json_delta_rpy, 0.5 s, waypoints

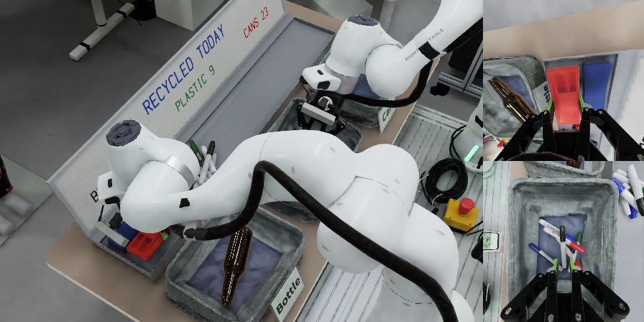R 397 -19 85, 9 40 -91, 99 8 13, 27. L 587 409 88, -7 0 -100, 100 -1 -7, 53. Camera 98 865 1199, 30 -52 -80, -86 -51 1

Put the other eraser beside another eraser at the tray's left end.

{"right": {"position": {"x": 4.4, "y": 19.0, "z": -41.6}, "rotation": {"roll": 0.0, "pitch": -0.1, "yaw": 0.0}, "grip": 0.32}, "left": {"position": {"x": -0.4, "y": -0.8, "z": -25.7}, "rotation": {"roll": 0.0, "pitch": -0.1, "yaw": 0.0}, "grip": 0.21}}
